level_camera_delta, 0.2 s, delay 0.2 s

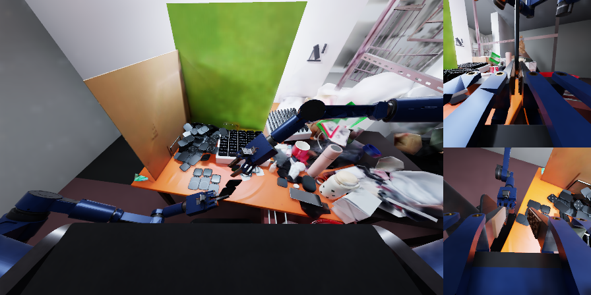R 45 431 278, -67 73 -14, -20 1 98, 37. L 16 560 225, 96 -23 18, 18 -1 -98, 3. Base. Camera 682, 0 73 68, 100 0 0

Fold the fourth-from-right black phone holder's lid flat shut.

R501506479500500500501 L500500500500500500497 B500500500
